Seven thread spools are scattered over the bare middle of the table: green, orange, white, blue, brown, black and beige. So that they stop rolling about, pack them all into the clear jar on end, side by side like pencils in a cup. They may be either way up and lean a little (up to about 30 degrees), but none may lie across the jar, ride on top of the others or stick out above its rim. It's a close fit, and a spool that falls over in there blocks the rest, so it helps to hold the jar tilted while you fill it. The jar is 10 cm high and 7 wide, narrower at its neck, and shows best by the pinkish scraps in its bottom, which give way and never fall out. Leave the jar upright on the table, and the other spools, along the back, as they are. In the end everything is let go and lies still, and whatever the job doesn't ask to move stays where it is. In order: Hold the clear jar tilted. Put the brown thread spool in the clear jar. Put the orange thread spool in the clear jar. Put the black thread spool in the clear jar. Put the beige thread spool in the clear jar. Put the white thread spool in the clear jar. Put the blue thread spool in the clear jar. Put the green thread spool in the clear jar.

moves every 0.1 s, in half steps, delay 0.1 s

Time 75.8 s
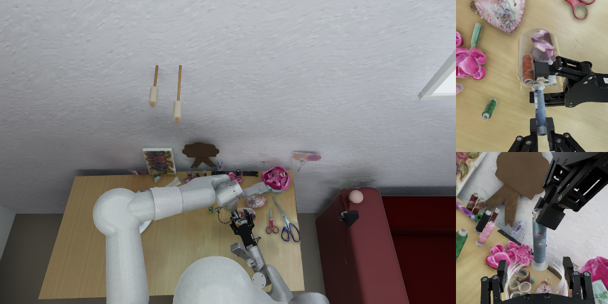C562 R510800335465495594578443526066e566770207 L505787332507600503549499413011e432691306

L503508506
L507510505
L506512501e520486498
L506516497e522486499
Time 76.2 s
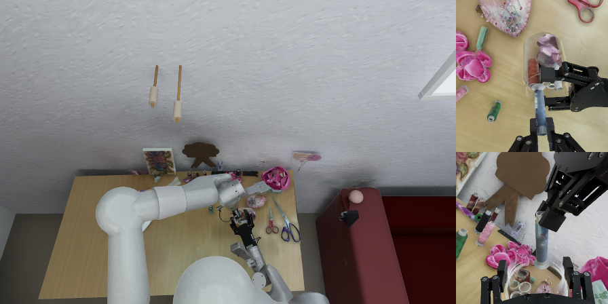C562 R510800335465495594578443526066e566770207 L506789333507600503549499413011e435689305

L503510506
L506508505
L506510503
L508516499
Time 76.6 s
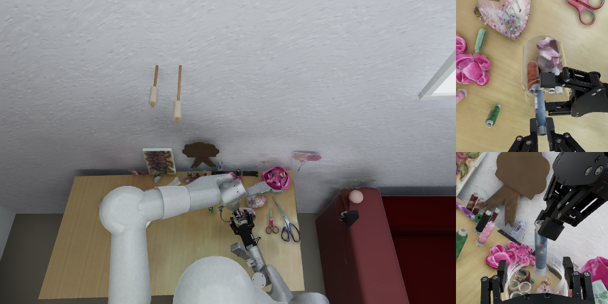C562 R510800335465495594578443526066e566770207 L507790335507600504549501413011e438688305

L506516497e514500500
L506518497e516500500
L506514503
L506508505
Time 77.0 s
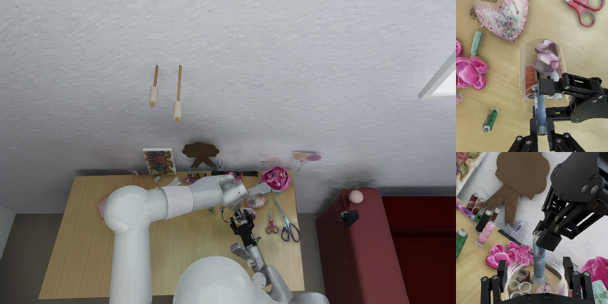C562 R510800335465495594578443526066e566770207 L508792335507600504549500413011e440688306

L506512501
L508516499
L507516495
L507516495
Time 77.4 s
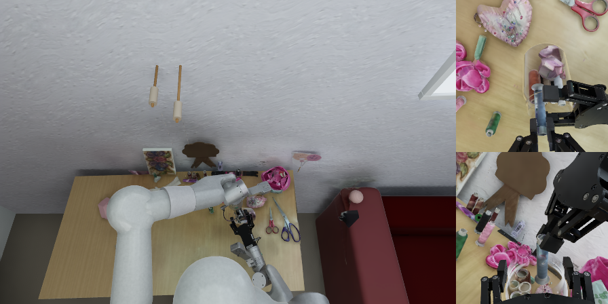C562 R510800335465495594578443526066e566770207 L509793336507600504549501413011e442689306

L508518497
L506518497
L503512494498502500514
L501508494498502500506
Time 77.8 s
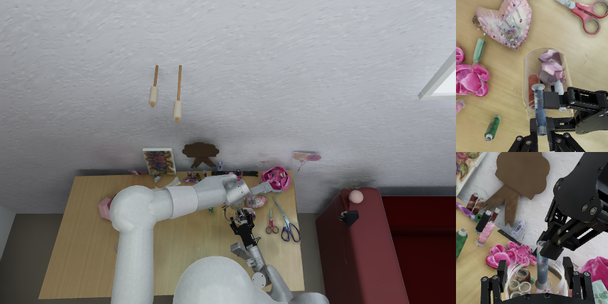C562 R510800335465495594578443526066e566770207 L510795336506600505548501413011e443690306

L503508492
L501508492
L501508492
L500504496
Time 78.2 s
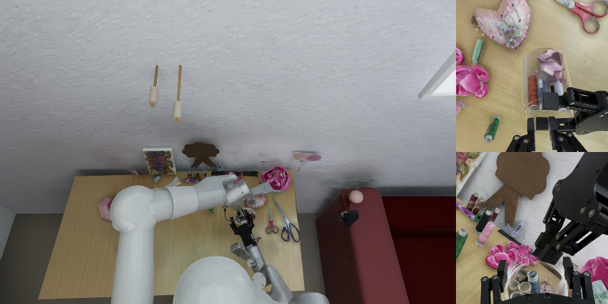C562 R510800335465495594578443526066e566770207 L510796336507600504548500412016e443691306

hold
hold
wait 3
L491486495
L481472490
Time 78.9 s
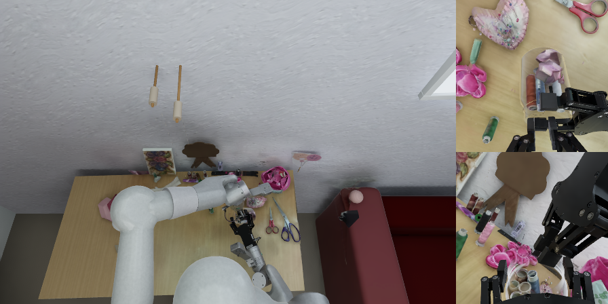C562 R510800335465495594578443526066e566770207 L510796334507600503548499412016e441690306

L468468498
L461472510502500504500
L446492518500500504522
L437508527500502504522
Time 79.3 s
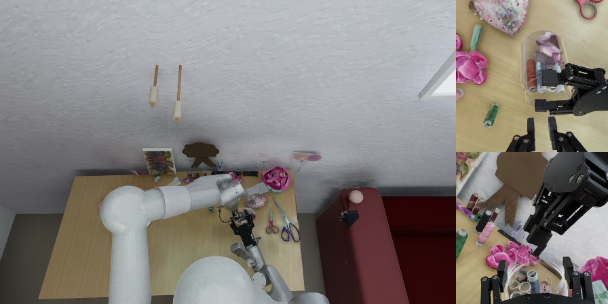C562 R510800335465495594578443526066e566770207 L503792335505600502547499412022e436688305

L441514523500500504516
L448524518e482498498
L443532522498500502500e484500498
L445526526
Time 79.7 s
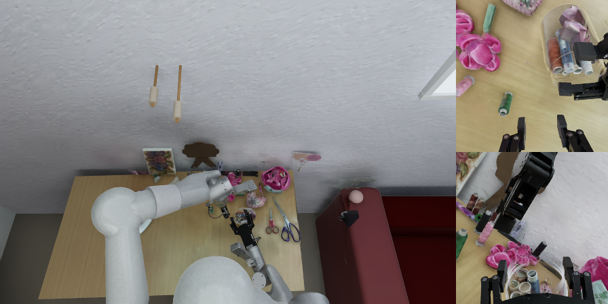C562 R510800335465495594578443526066e566770207 L491797339503600501546499411038e431689305

L453526527502500502500
L458532519500500502500
L462532516
L470524515498500502500
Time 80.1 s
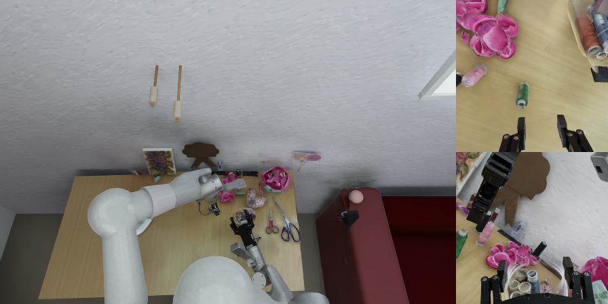C562 R510800335465495594578443526066e566770207 L482802344502600501546500411038e429691305

L479522510
L485522508
L490520503
L492516503500500502500
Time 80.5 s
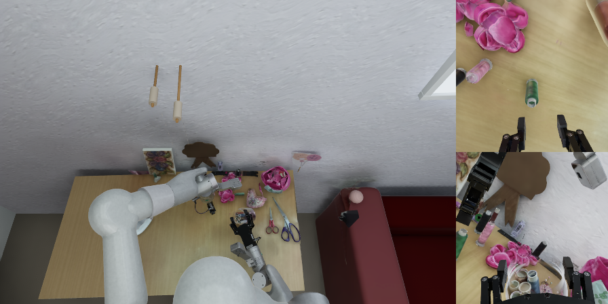C562 R510800335465495594578443526066e566770207 L479806345501600500546499411038e428694306

L492514503e494522503
L494514503e492522503
L494514501
L494512503500500502500
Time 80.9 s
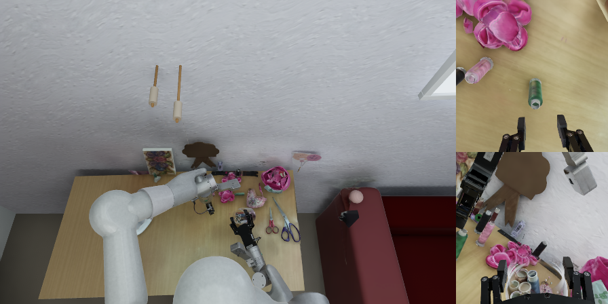C562 R510800335465495594578443526066e566770207 L478809346501600500546500411038e427696306

L496506504
hold
hold
hold
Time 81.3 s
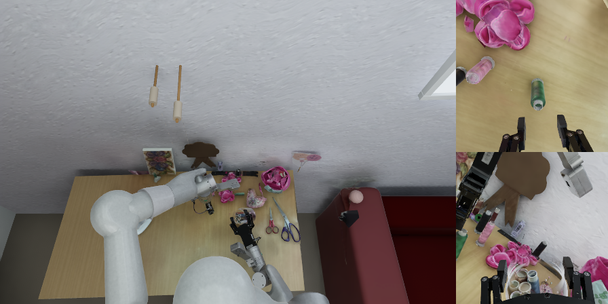C562 R510800335465495594578443526066e566770207 L477810346500600500546500411038e429698306

L507514505498500500494
L517528512498500500494
L513538508
L506538503
L500530500e494534501
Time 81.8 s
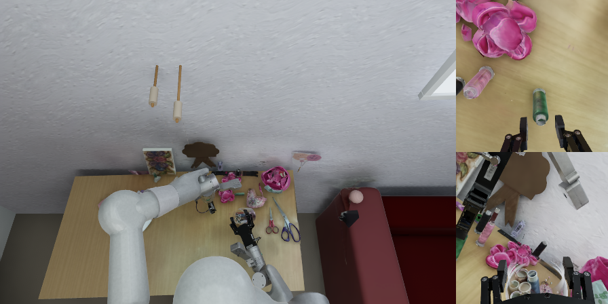C562 R510800335465495594578443526066e566770207 L479816348500600499546499411033e431702307

L500520498e490530501
L502510496500500498467
L500504502500500500467
L500500502500500500479
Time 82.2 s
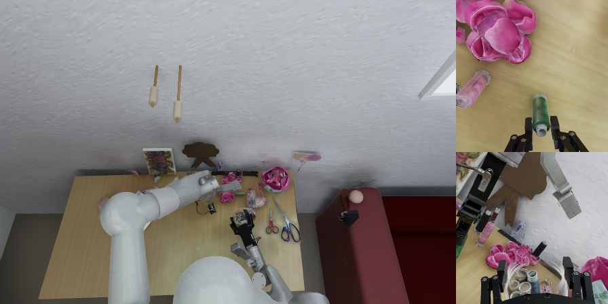C562 R510800335465495594578443526066e566770207 L479818348500600499546499411018e430705307

L500500500500500500482
L500500500500500500482
L500500500500500500482
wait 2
L500488500
L500476500
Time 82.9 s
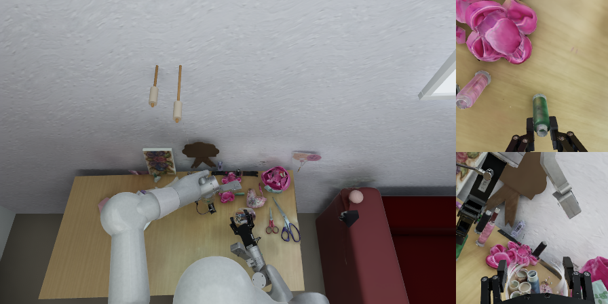C562 R510800335465495594578443526066e566770207 L479818347500600499546499411018e428705307

L504456498508498487490
L510440503517498474490
L522420486520498468490
L540404470518498466490
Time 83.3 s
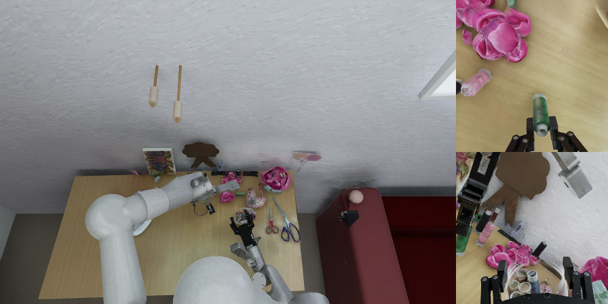C562 R510800335465495594578443526066e566770207 L481809345514599507546500411018e418701304

L553404458518498466490
L558412454518498468490
L567422445518500468490
L571428446518500468490e449518470
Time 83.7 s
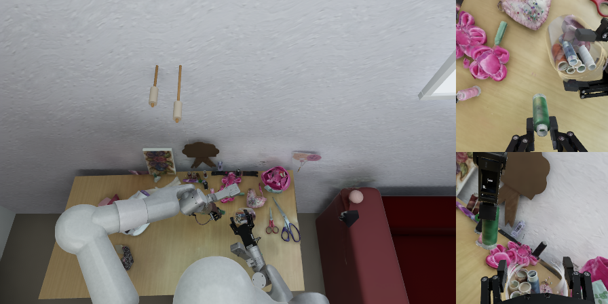C562 R510800335465495594578443526066e566770207 L493793335536591519548500412018e404698297

L553456460513500475490e466526482
L533488474506498483490
L522498486503498490490
L517498490503500492490
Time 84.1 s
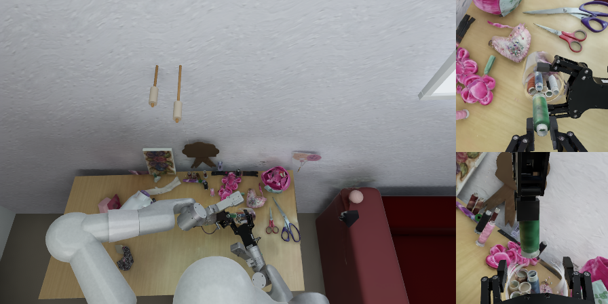C562 R510800335465495594578443526066e566770207 L501787330547584525548499412018e399701294

L517498494503500492490
L515500494503500492490
L513498493503500494490
L513498491503500494490
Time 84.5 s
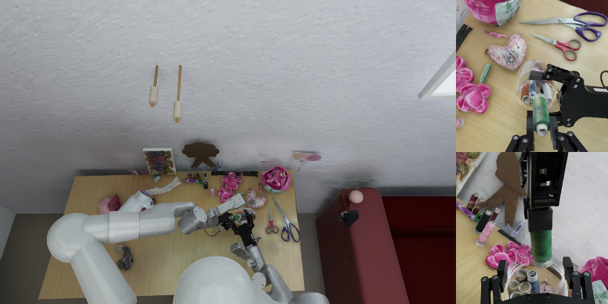C562 R510800335465495594578443526066e566770207 L504787328551582527548499412018e399703294

L511498495
L504500498
hold
hold
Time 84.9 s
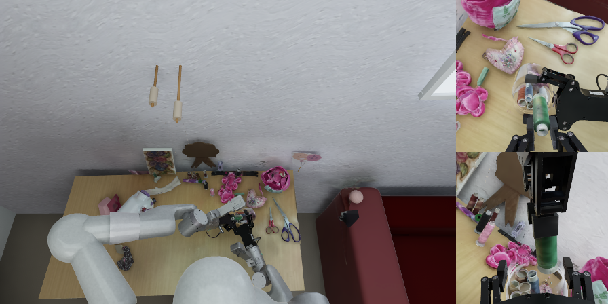C562 R510800335465495594578443526066e566770207 L505787328552581528548499412018e399704294

hold
L502504500
L502510500
L502512500
L504512502
L506512505
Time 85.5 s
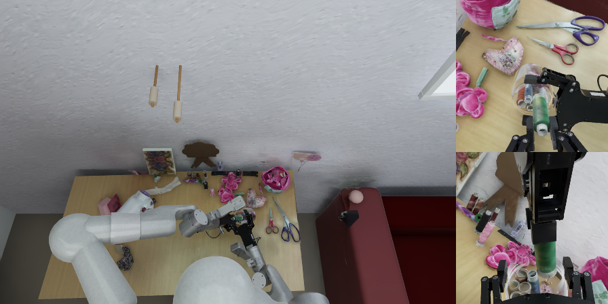C562 R510800335465495594578443526066e566770207 L506788328553580528548499412018e399704295

L506512503
L508512501
L508512503
L506512503
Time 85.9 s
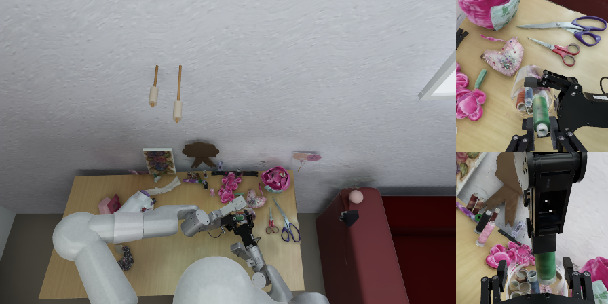C562 R510800335465495594578443526066e566770207 L507790329553580528548499412018e401706296

L506512503
L508512503
L508512503
L506512503
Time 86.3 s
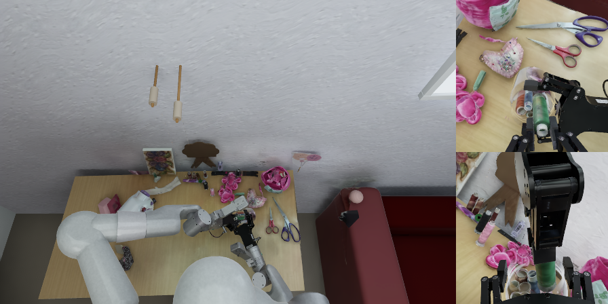C562 R510800335465495594578443526066e566770207 L509792329553580528548499412018e403707297

L506512505
L506512503
L508512503
L508514503
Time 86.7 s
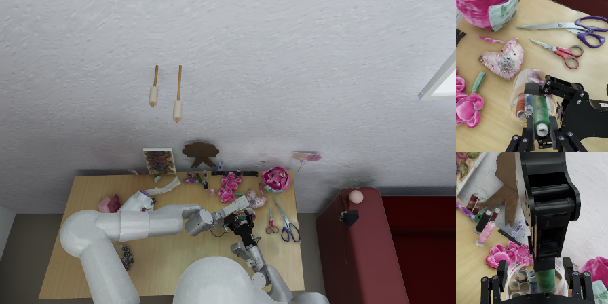C562 R510800335465495594578443526066e566770207 L510795330553580528548499412018e404708298

L506512503
L506512501
L508512501
L508512501
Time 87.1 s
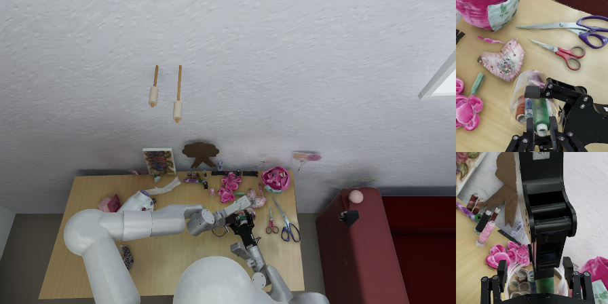C562 R510800335465495594578443526066e566770207 L511797331552580528548499412018e406709299

L504506500500500500514
L502502500500500500507
hold
hold
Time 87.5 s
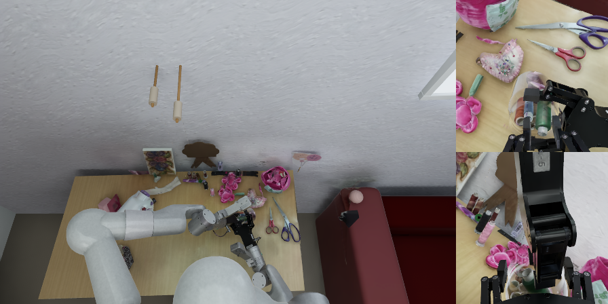C562 R510800335465495594578443526066e566770207 L512797331553580528548499412025e406710299

hold
hold
hold
L491486495
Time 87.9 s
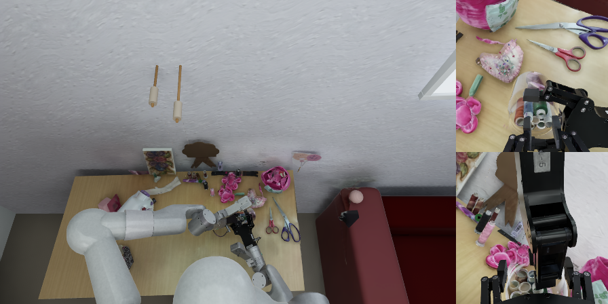C562 R510800335465495594578443526066e566770207 L512797331553580528548499412025e405710299

L481472490
L471456491507500491500
L466450496514500480500
R507500493496496504490 L449456492515498478500
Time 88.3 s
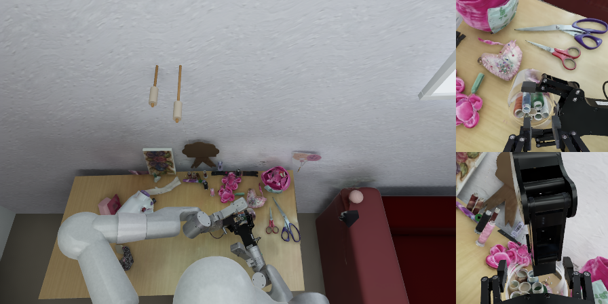C562 R510800335465495594578443526066e567770207 L507791328558575531548499412025e398708293

R514500485493492507490 L436458493512498481500
R520500482493490507490 L434460492510498483500
R520502482493490507490 L432462496510498483500e426502411
R520500484493490507490 L430468498510500483500e433508404
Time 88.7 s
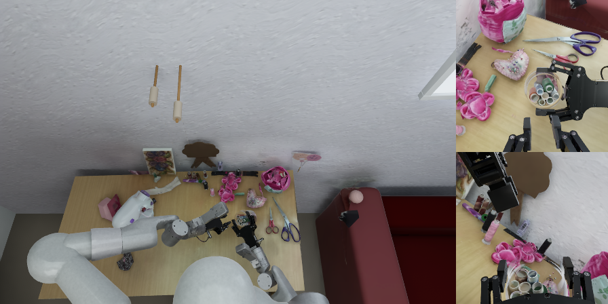C562 R513800332460498592579449534066e571768205 L495784326568564537548500412025e383708278

R518500484491490507490 L428474496508498481500
R520498482491488507490 L428480496508498479500
R521498478491486509490 L426482496510498479500
R518500486493492505490 L446492498508496487500
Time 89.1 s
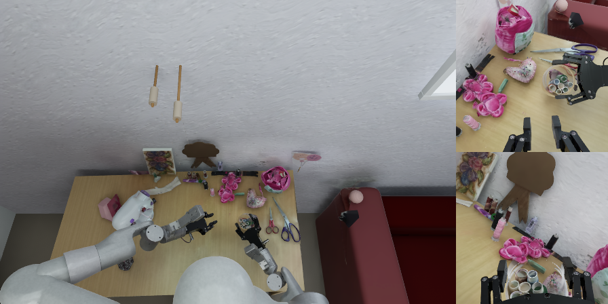C562 R516800329452501588579457544066e577765204 L482778326577550541547500412025e374709262

R518502484493492505490 L474500499503496494500
R520500480491488511490 L494500497
R532502469486480515490 L498502500
R541502462482476516490
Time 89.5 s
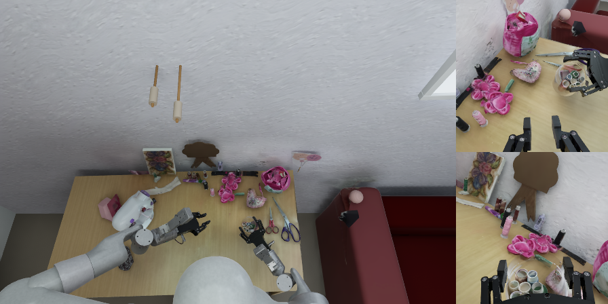C562 R520800325445503583578468553066e585760204 L478778326577547543548500413025e372709256

R543506461482476516490
R539508462484476514490
R525510477491486507490
R522510482491488505490
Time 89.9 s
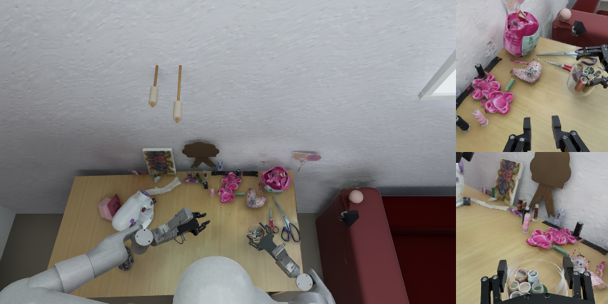C562 R527801318433505574572482567066e596754207 L478778326577547543549500413025e371709256

R520508480489488511490
R522510482491488507490
R518508486493490505490
R514508487493492505490
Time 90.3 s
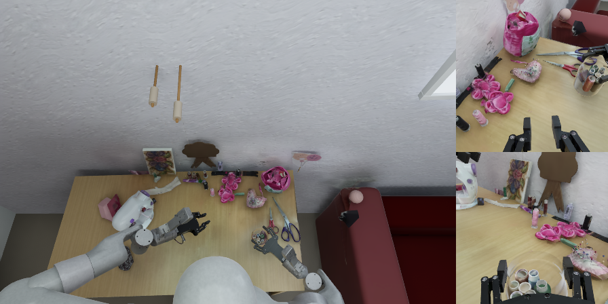C562 R530803315427505568568492573066e601751209 L478778326577547543548500413025e371709256

R511508489495492506490
R511508491496492504490
R506506497
R504508496498496502490
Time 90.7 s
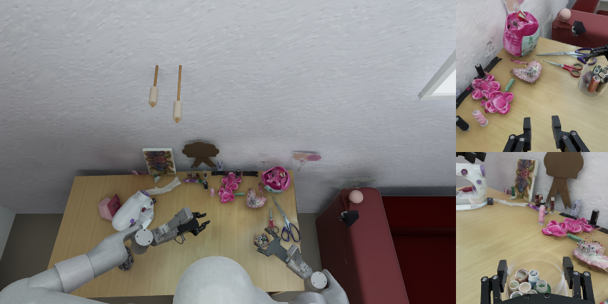C562 R532804313424505565564496576066e603750211 L478778326577547542548500413025e372709256

R505510494495494506490
R506510497496496504490
R504504500
hold
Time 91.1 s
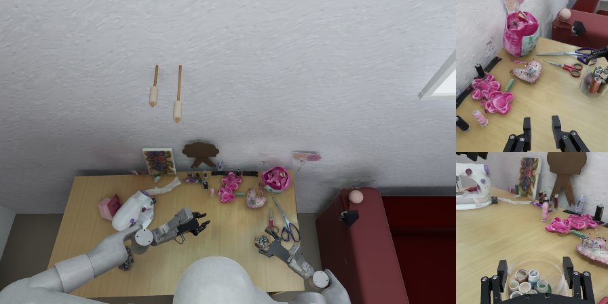C562 R533806312422505563563500578066e603750213 L478778326577547542548500412025e372709256

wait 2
R500502500
R500506500
R500506500
R498506502
R498506500
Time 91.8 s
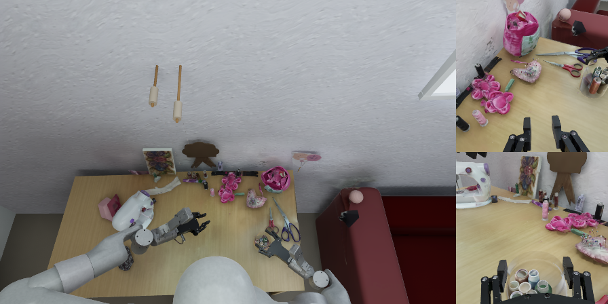C562 R533807312422505562563500578066e603751213 L478778326577547542548500412025e372709256

R498506500
R500508500
R500510500
R500510498
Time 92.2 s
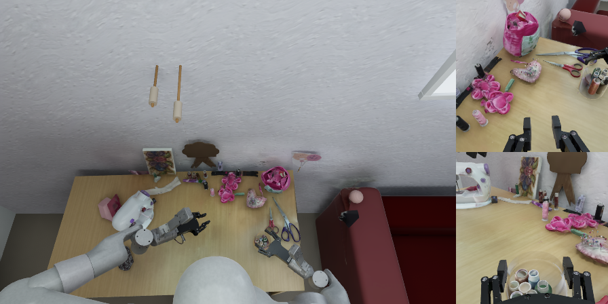C562 R533807312422504562562499578066e603751213 L478778326577547542548500412025e372709256

R500500500500500500490
hold
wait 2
R500502500500500500514
R500502500500500500506
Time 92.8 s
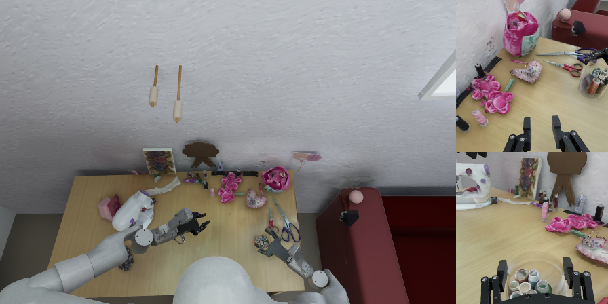C562 R533807312422504562562499578066e602752214 L478778326577547542548500412025e372709256

R500502500500500500505
hold
R507496495498500498500
R513492489495500493500
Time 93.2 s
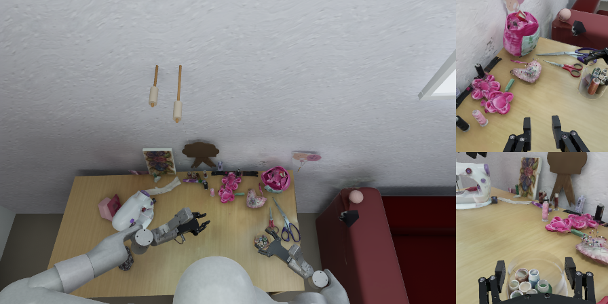C562 R533807312422504562562499578070e604749213 L478778326577547542548500412025e372709256

R529484479486500482500
R538480468479500473500
R544472453475498469500
R547466445473496469500
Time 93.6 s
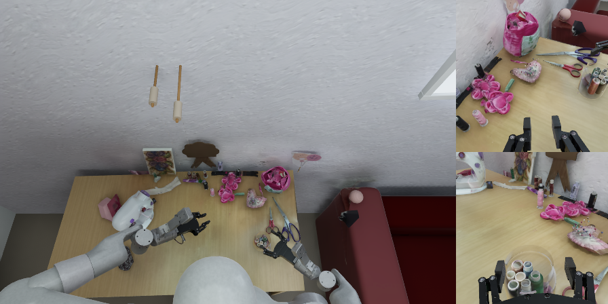C562 R541802309426524563564498577070e612734211 L478778326577547542548500412025e372709256

R543466443473496471500
R537470442473496473500
R521484458482498484500e480458445
R508496479494502495500e484494466
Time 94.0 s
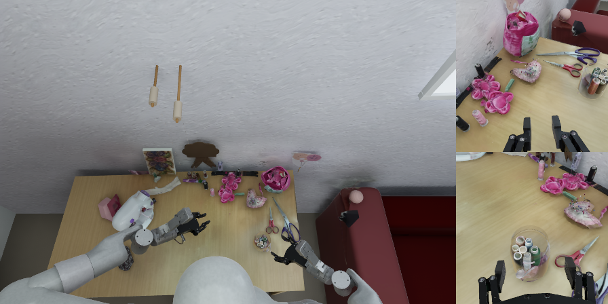C562 R549796300430546555562499579070e616714208 L478778326577547542548500412025e372709256

hold
hold
hold
hold
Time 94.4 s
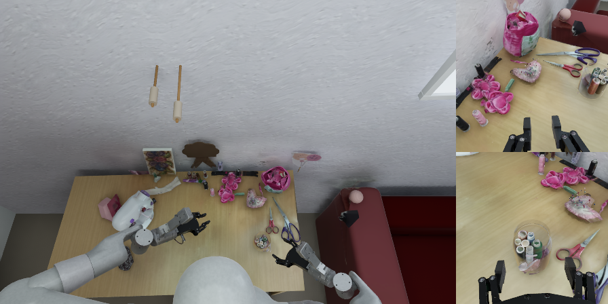C562 R549796300431546556563499578070e615713204 L478778326577547542548500412025e372709256

hold
hold
hold
hold
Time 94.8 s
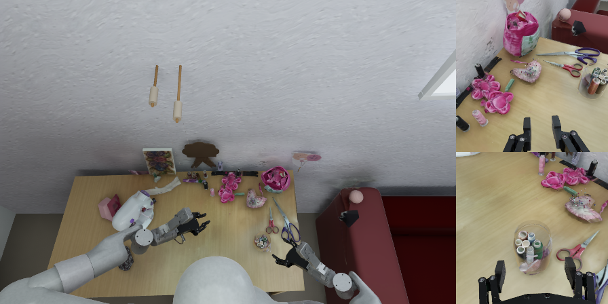C562 R549796300431546556563499578070e615713204 L478778326577547542548500412025e372709256

hold
hold
hold
hold
